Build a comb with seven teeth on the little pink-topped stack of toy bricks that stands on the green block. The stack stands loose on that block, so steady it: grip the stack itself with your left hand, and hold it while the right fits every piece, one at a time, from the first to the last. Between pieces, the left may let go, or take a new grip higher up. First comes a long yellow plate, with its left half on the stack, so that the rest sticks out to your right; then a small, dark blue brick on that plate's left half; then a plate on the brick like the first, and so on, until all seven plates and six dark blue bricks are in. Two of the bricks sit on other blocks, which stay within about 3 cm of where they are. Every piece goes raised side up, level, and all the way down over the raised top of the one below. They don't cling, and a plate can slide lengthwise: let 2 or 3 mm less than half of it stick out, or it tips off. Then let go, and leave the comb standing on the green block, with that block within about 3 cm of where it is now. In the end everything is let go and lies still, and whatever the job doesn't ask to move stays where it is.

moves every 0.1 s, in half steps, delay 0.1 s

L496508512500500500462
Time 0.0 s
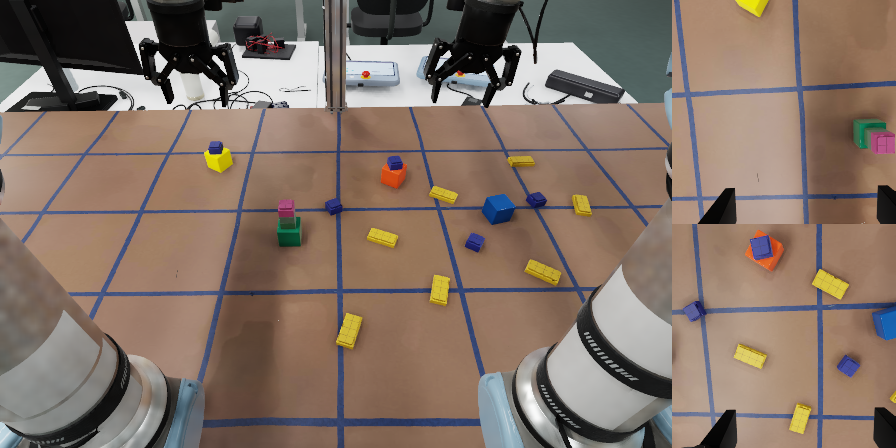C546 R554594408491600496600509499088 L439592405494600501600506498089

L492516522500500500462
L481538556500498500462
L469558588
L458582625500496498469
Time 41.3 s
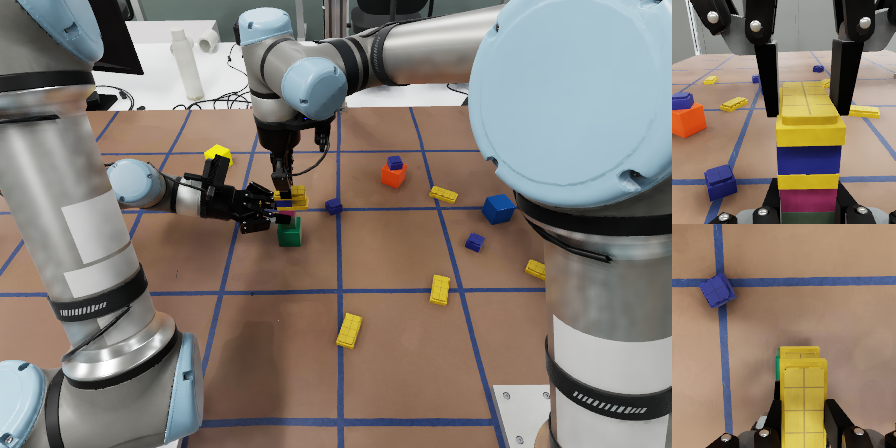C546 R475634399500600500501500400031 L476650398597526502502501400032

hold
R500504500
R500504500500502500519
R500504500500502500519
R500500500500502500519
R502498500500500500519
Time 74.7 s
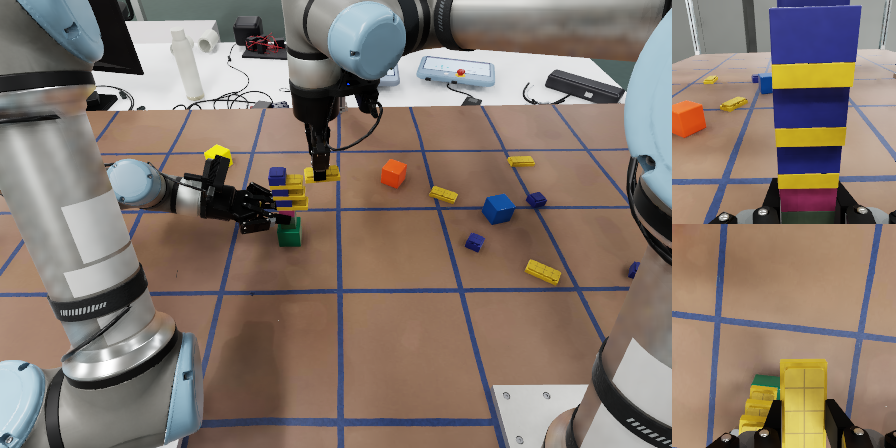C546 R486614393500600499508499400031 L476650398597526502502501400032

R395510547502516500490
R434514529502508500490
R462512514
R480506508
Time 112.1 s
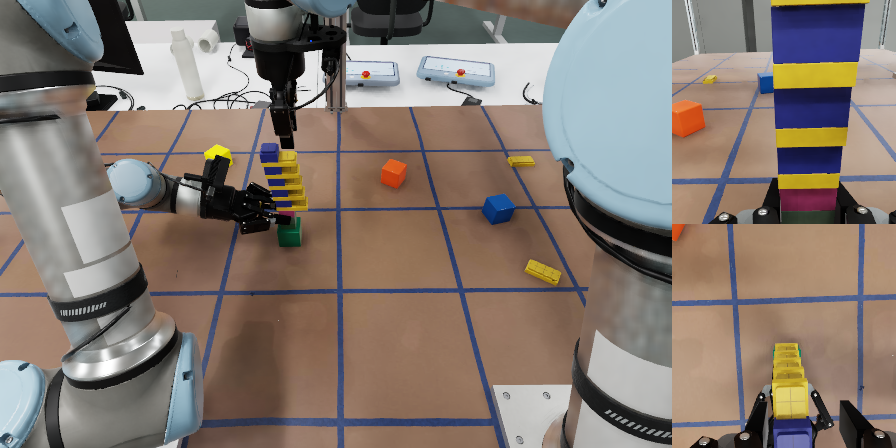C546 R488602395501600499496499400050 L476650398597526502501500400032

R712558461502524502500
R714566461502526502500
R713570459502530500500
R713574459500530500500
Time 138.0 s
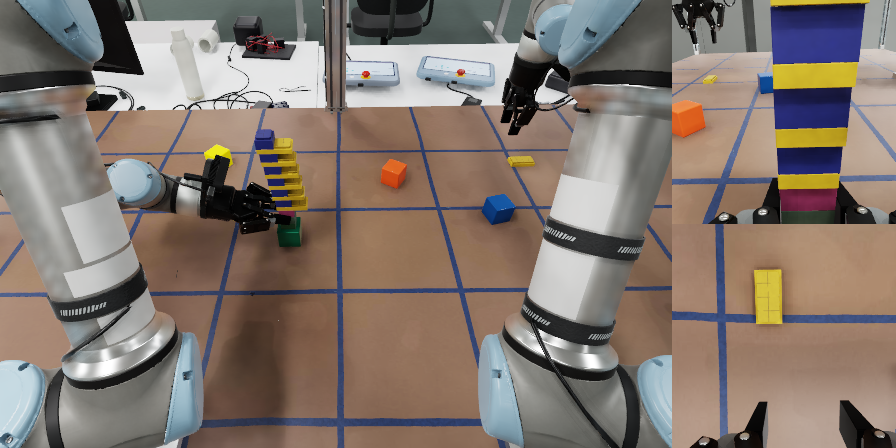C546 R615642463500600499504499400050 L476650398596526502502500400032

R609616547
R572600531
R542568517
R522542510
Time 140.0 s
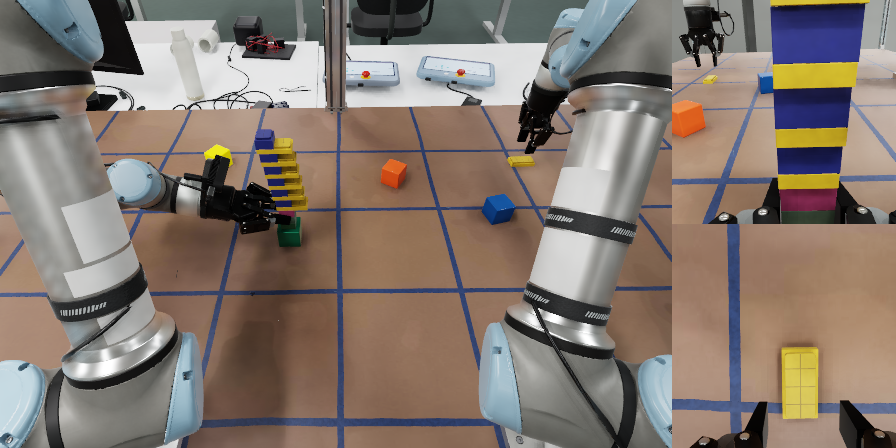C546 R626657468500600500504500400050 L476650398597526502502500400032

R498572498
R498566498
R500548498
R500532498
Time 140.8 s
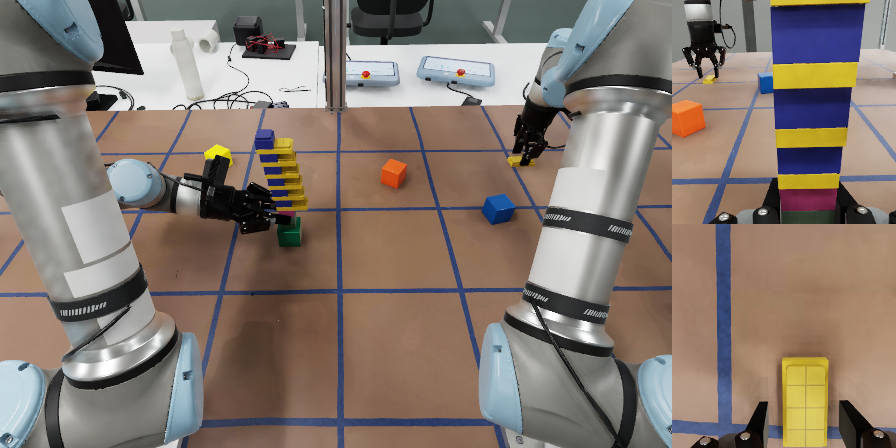C546 R626667468501600501504501400032 L476650398597526502502500400032

R500490498498500500466
R498472498498500500469
R492430494498500500469
R486386492500500500469
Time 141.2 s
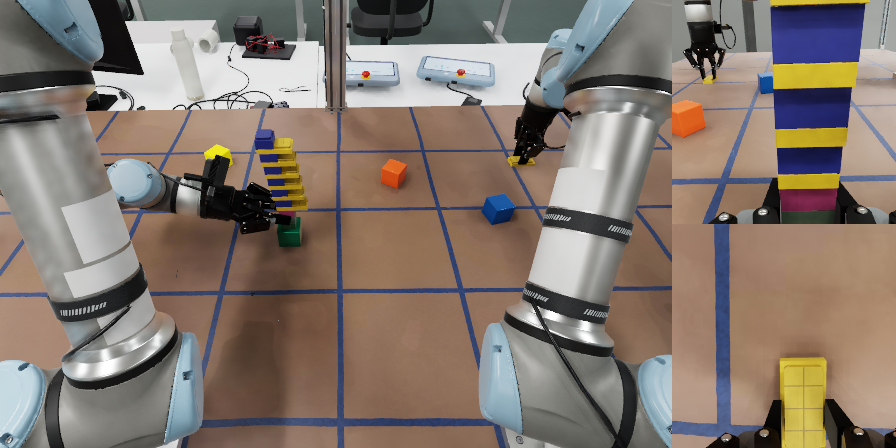C546 R626666467500600500504500400031 L476650398597526502502500400032

R454348483
R424326469
R385332451
R355344436
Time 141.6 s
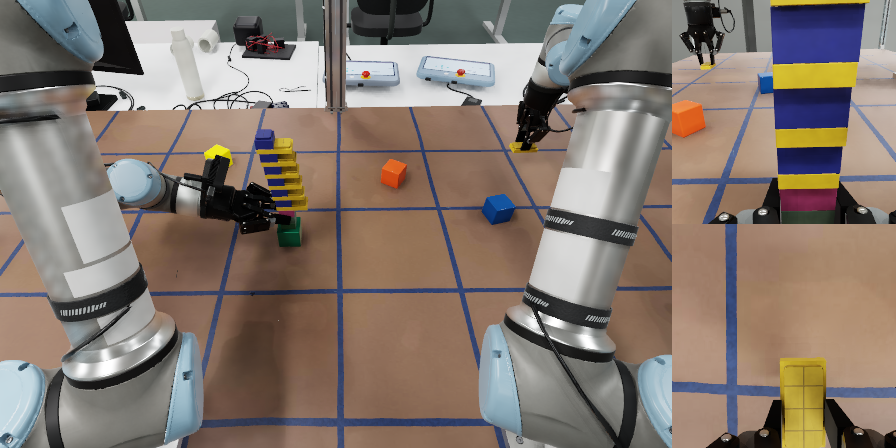C546 R620649465500600500505500400031 L476650398597526502502500400032

R331368422
R315386416500502500490
R305400410
R299410409
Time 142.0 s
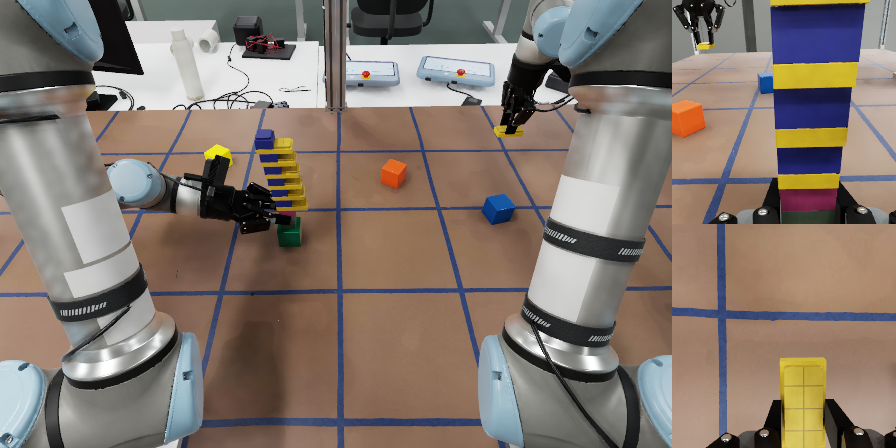C546 R600634456500600500504500400031 L476650398597526502502500400032

R297414407
R297418405
R297418405
R297418405
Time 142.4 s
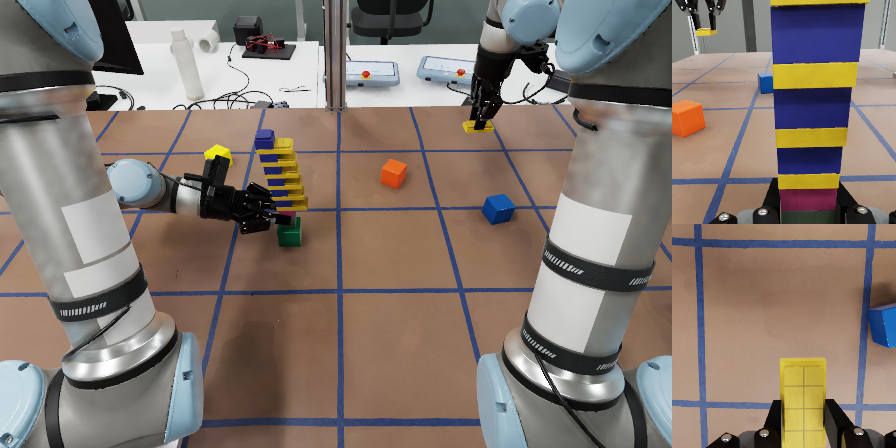C546 R575624445500600500504500400031 L476650398597526502502500400032

R297420405500502500490
R295420405
R295420405
R295420405
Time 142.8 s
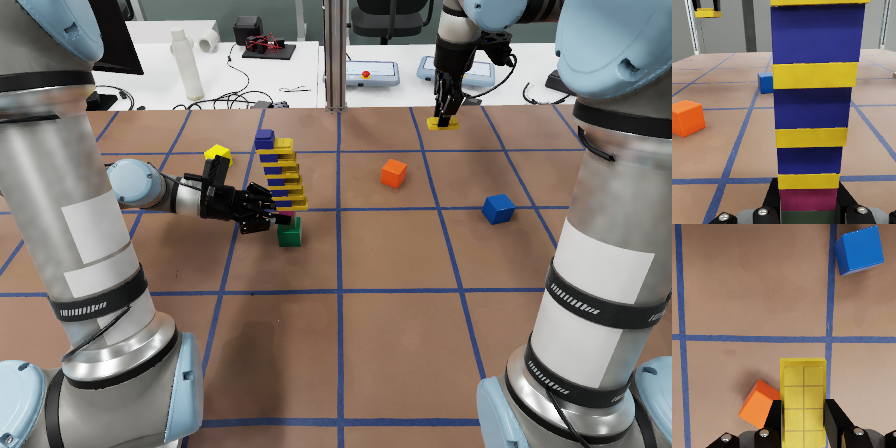C546 R551616434500600500503500400031 L476650398597526502502500400032

R295416407
R297416407
R297416405
R297416405500502500490
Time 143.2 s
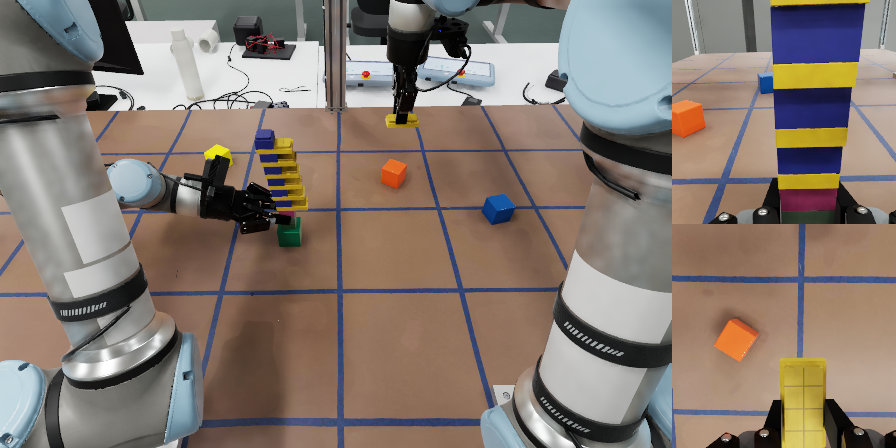C546 R526607424501600500503500400031 L476650398597526502502500400032

R295418405
R295418405
R295424405
R295426405
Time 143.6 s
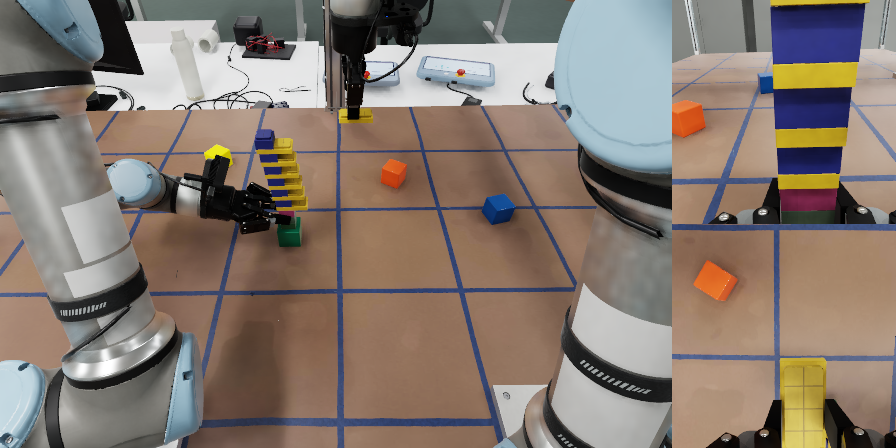C546 R502597413500600500502500400031 L476650398597526502502500400032

R305446408
R313466412
R353492430
R391512447
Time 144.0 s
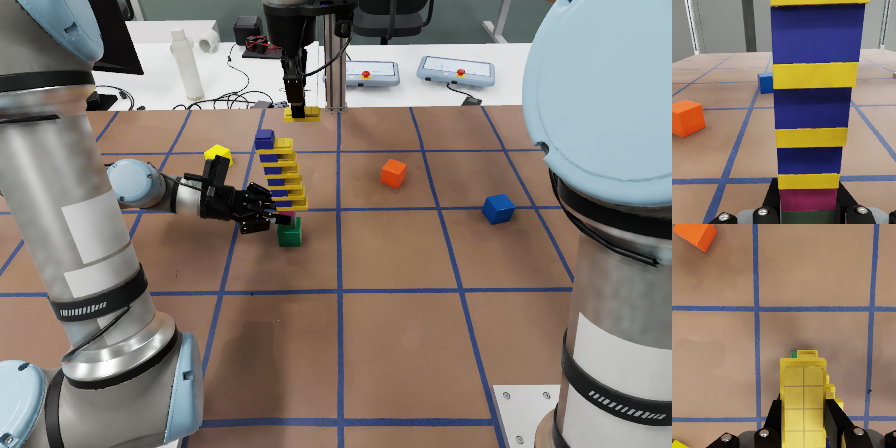C546 R479592402501600500502500400031 L476650398596526502502501400032

R434514467
R462512480
R480504490
R490500496
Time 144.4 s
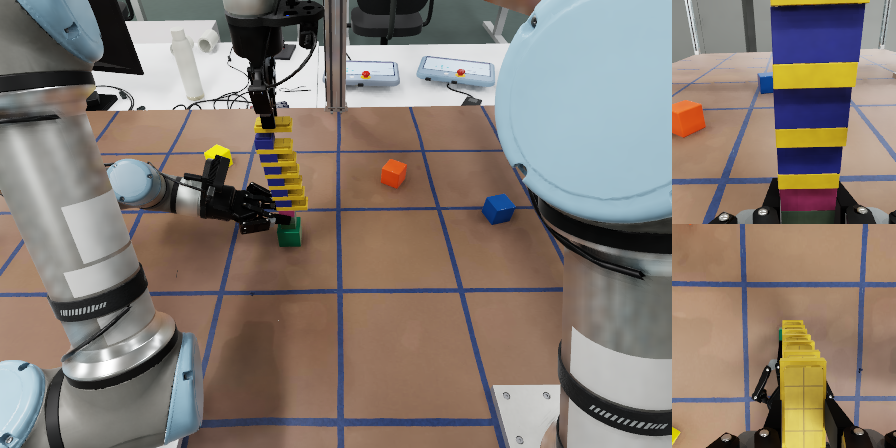C546 R471594398501600500502500400031 L476650398596526502502501400032

R496498498
hold
R502496500
R504498502
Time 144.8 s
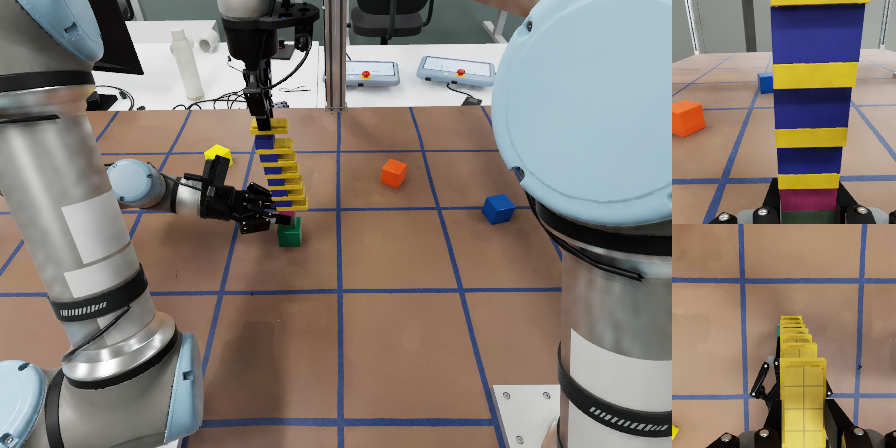C546 R470594398501600500502500400031 L476650398596526502502501400032

R504498502
R504498502
R504498500
hold
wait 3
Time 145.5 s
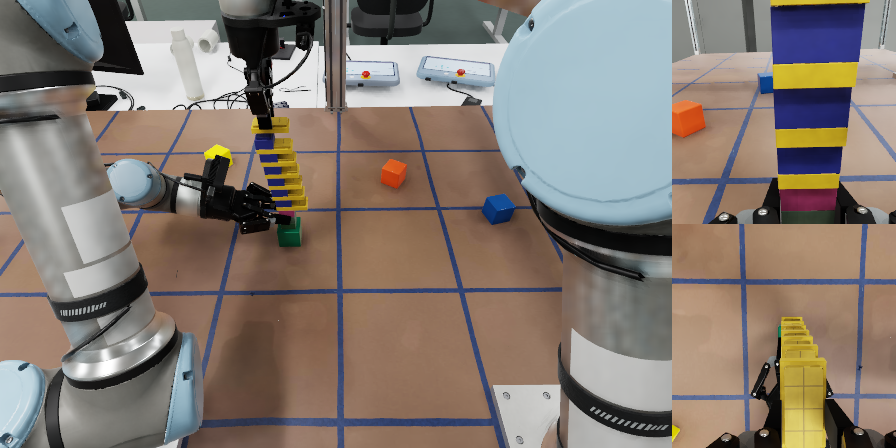C546 R470593398500600500502500400031 L476650398596526502502501400032

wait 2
R498506498
R496510498500502502490
R496512498
R496514500
R496512500
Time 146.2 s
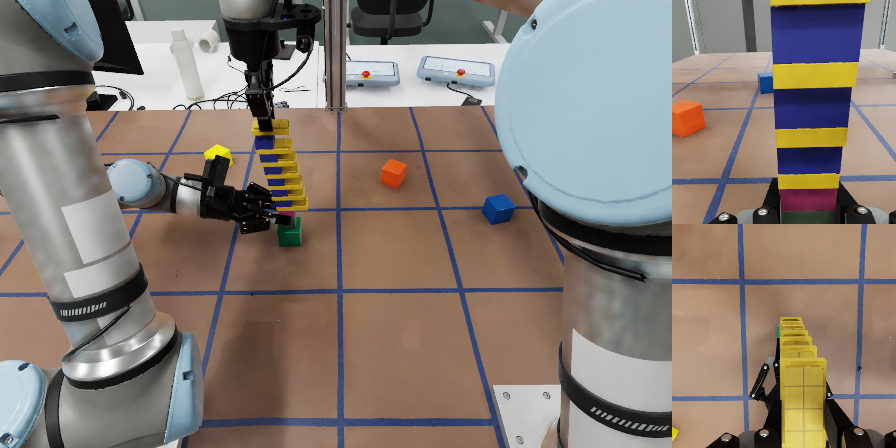C546 R470595398500600500502500400031 L476650398596526502502501400032

R498510500
R498510500
R498510500
R498512502
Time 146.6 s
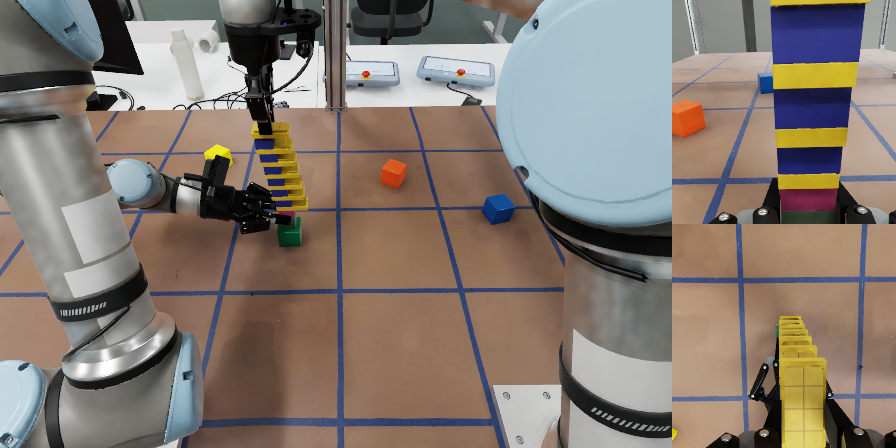C546 R470596398500600500501500400031 L476650398596526502502501400032

R498512502
R498510502
R498506502
R498504500
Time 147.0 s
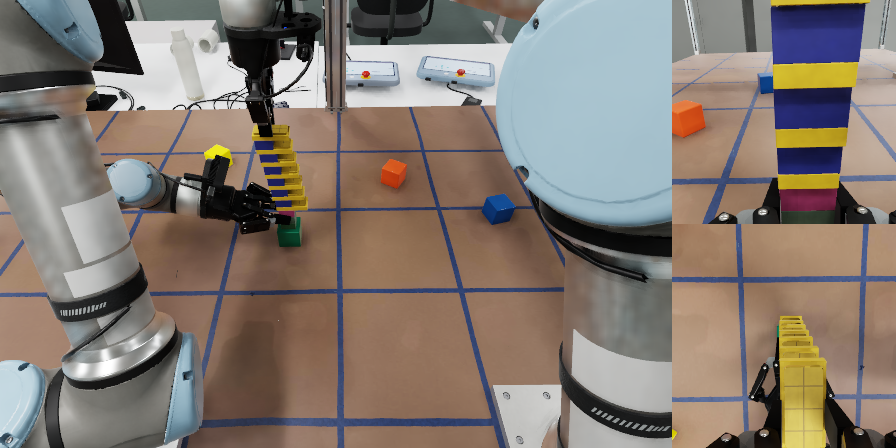C546 R470597398500600500501500400031 L476650398596526502501500400032

R500504500
hold
hold
R500502500500500498519
R500502500500500498519
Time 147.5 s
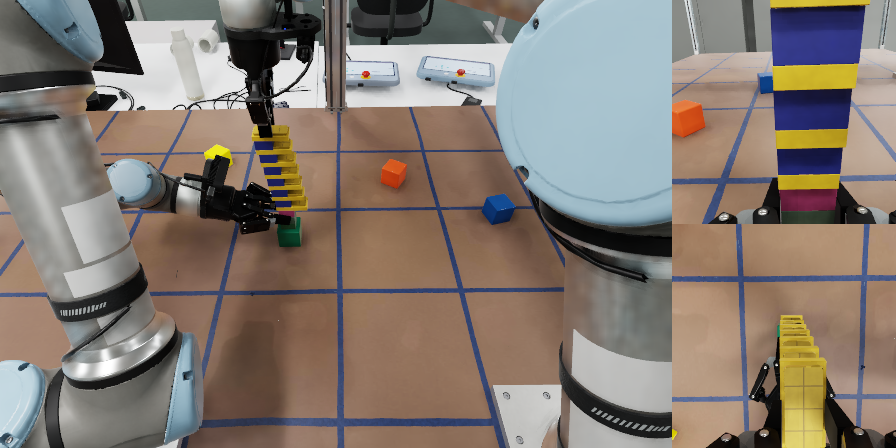C546 R470597398500600500501500400031 L476650398596526502501500400032

R500498500500500498519
R500496500500500500519
R498482500500500500512
R498468500
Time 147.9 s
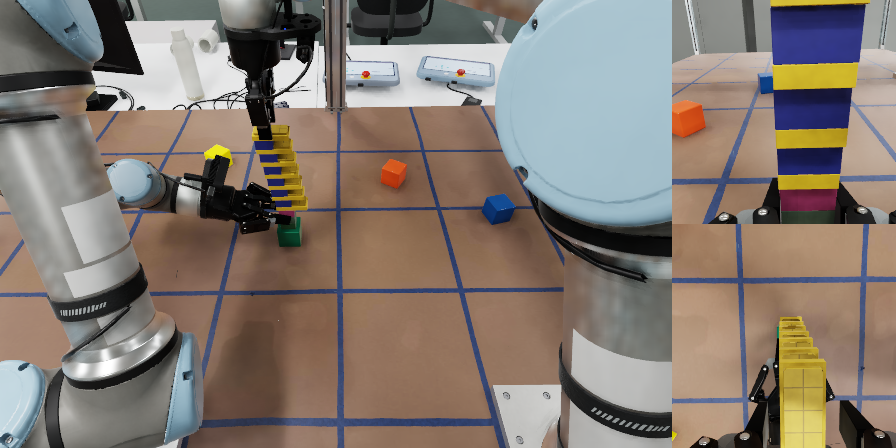C546 R470597398500600500501500400050 L476650398597526502502501400032

R500432500
R502398500
R522378502500500500538 L500500500500500500514
R540366501500500500538
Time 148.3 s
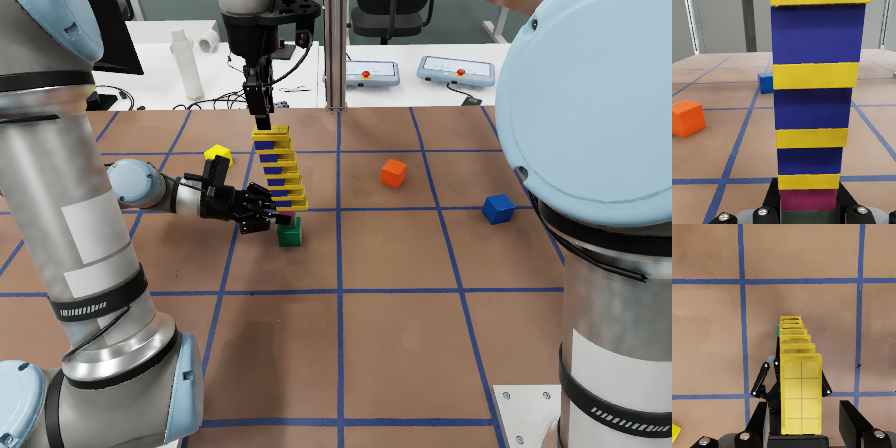C546 R471587398500600500501500400050 L476650398597526502502501400032

R548384501500500500538
R548402501500500500538
R536434500500500500522 L500500500500500500530
R524458500500500500507 L500500500500500500518
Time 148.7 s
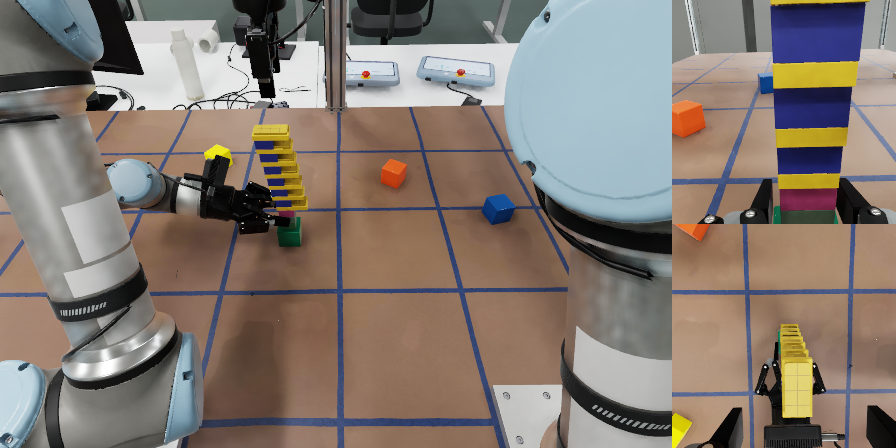C546 R475576398500600499501499400088 L476650398597526502502501400046

R514476500 L500500500500500500516
R506486500 L500500500500500500516
R504490500 L488498500500500500510
R502492500 L476494500
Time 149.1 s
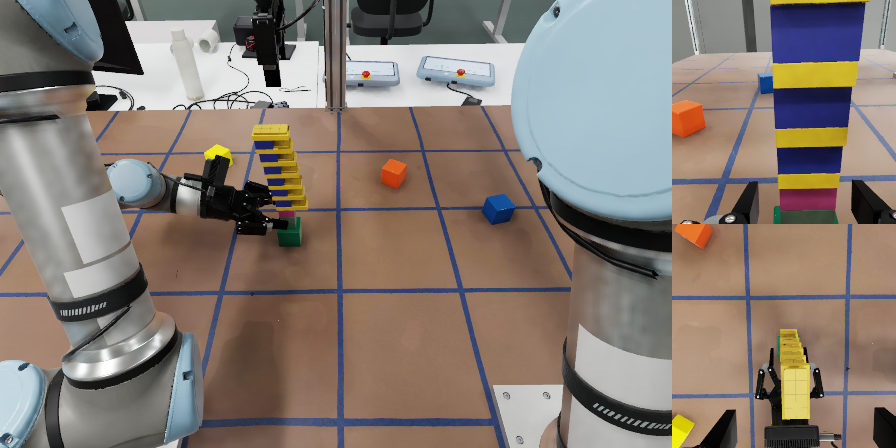C546 R477574398501600499501499400088 L476650398597526502502500400062

R500494500 L446484499
L418474499
L400454499500500500527
L390436497500500500527
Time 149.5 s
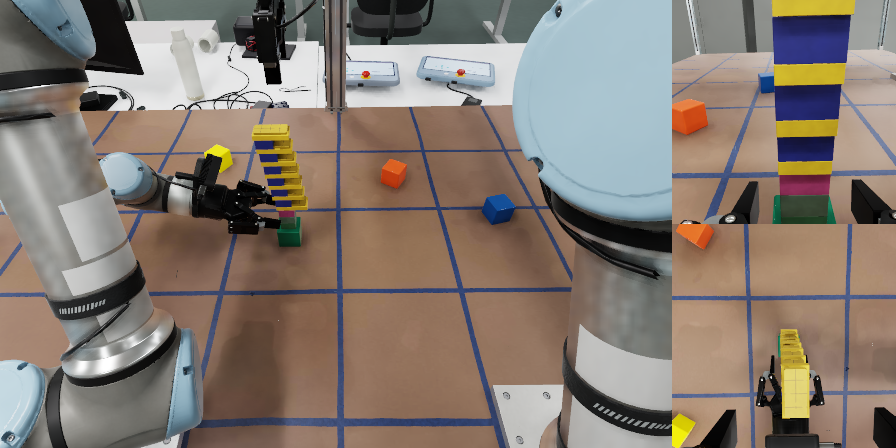C546 R477573398500600500501500400088 L467647398597526502502500400062

L392416497500500500527
L398400497500500500527
L408390497500500500519
L414386497500500500505
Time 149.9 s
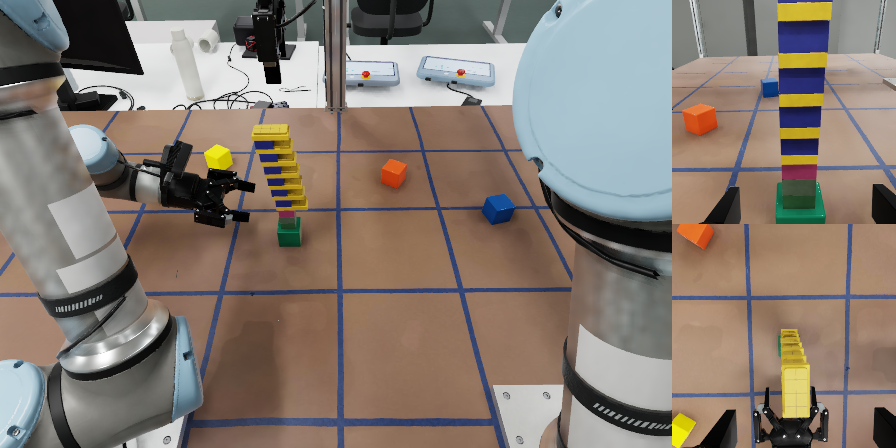C546 R477573398500600500501500400088 L456638397597526502502500400089

L430402499
L444418499
L462444498
L478466500
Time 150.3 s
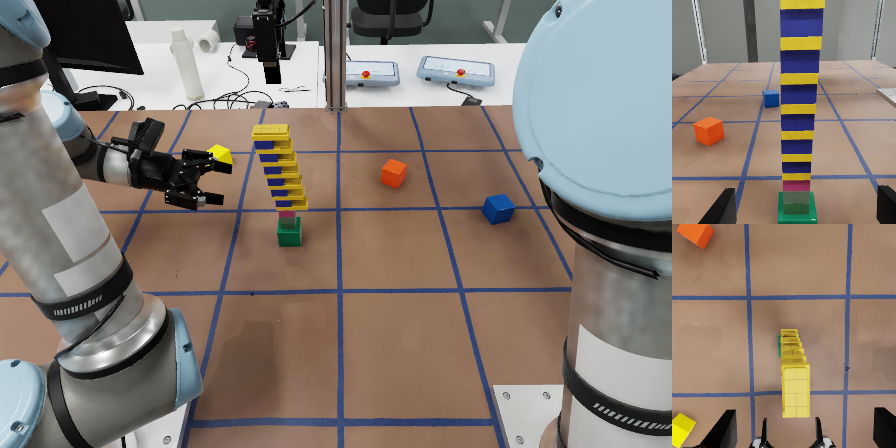C546 R477573398500600500501500400088 L448627397597526502502500400089

L488480500
L494490500
L496494500
L498496500
